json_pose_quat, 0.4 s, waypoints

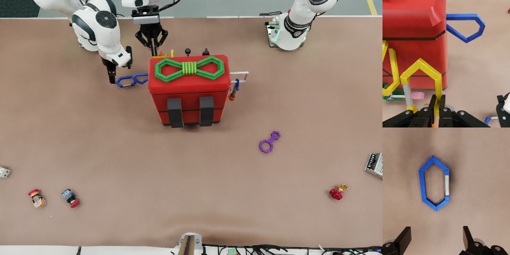R 259 -376 87, 4 -25 -97, 98 17 0, 78. L 271 -139 271, 56 4 -83, 7 -100 0, 9. Camera 863 31 1039, -33 -2 -94, -1 100 -2
{"right": {"position": [0.259, -0.376, 0.087], "rotation": [0.099, 0.637, 0.760, -0.083], "gripper": 0.078}, "left": {"position": [0.271, -0.139, 0.271], "rotation": [0.010, -0.956, -0.032, -0.293], "gripper": 0.009}}

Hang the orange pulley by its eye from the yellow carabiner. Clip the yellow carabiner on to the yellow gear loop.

{"left": {"position": [0.265, -0.099, 0.269], "rotation": [0.008, -0.961, -0.037, -0.273], "gripper": 0.000}}
